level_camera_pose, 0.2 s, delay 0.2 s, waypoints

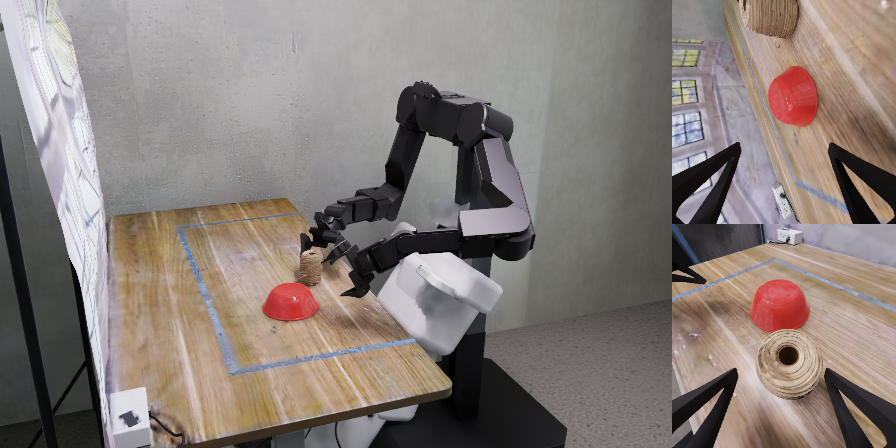R -57 747 1744, -34 54 -77, -91 2 42, 97. L -3 701 1508, -76 55 35, 50 83 -23, 98. Camera 824, 0 34 94, 100 0 0
R486687686466554423409502542097 L499675627424555535550583477098

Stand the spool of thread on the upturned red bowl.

R482687683466553423409501541098 L499675627425556535550583477099
